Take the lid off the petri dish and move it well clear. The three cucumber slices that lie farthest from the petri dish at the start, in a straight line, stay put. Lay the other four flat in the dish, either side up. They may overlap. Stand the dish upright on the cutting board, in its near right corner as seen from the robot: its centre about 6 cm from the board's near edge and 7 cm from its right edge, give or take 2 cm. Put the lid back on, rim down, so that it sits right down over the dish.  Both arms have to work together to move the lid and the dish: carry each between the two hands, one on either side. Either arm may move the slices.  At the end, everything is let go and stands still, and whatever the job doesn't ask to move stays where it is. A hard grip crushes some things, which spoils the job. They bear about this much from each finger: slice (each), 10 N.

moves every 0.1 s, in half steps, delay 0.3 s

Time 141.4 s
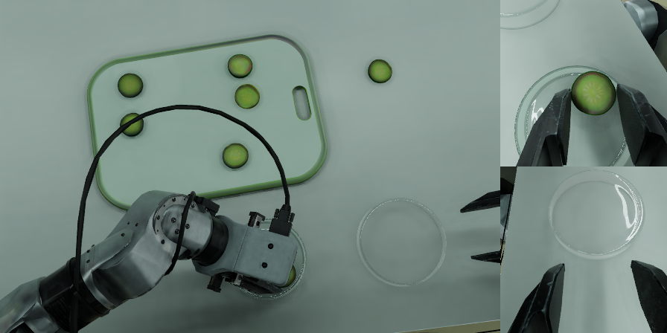C577 R564668264429570492489501599049e589614230 L511672253566570475467498406031e445639236

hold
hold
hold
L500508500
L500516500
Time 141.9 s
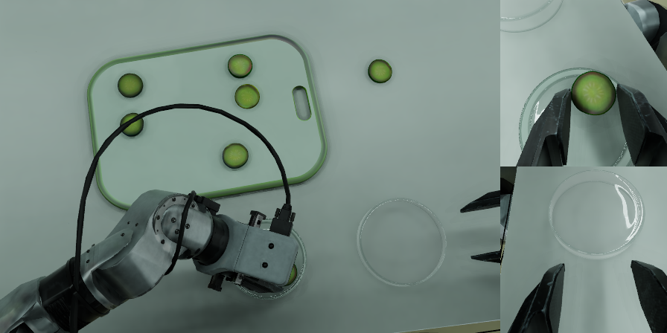C577 R564668264429570492489501599049e589614230 L511671253567570476467499406031e445639236

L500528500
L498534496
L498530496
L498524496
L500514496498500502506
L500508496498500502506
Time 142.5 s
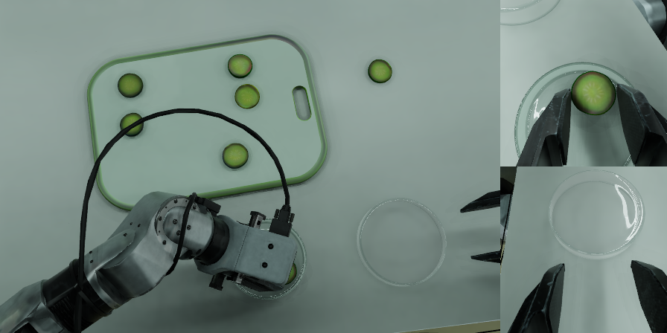C577 R564668264429570492489501599049e589614230 L511676254567570477467500406031e445640235

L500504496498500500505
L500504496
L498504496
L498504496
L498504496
